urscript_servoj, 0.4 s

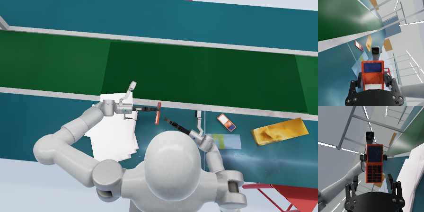R joints -13 16 -13 -93 68 37 52, 342 2 203, 38 87 31, 41 14 -90, 71. L joints -65 60 94 -93 -116 31 -38, 395 69 228, 11 -97 -21, -35 -23 91, 52. Camera -30 51 1308, 38 0 -92, 5 -100 2
servoj([-0.2251, 0.2715, -0.2342, -1.6220, 1.1938, 0.6526, 0.8995]) # right
rq_move(0) # right
servoj([-1.1258, 1.0554, 1.6482, -1.6188, -2.0244, 0.5363, -0.6675]) # left
rq_move(66) # left

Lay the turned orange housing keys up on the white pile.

servoj([-0.2725, 0.2245, -0.2390, -1.6185, 1.2409, 0.6607, 0.8903]) # right
servoj([-1.0804, 1.0733, 1.6048, -1.6565, -2.0244, 0.5292, -0.6641]) # left
rq_move(118) # left
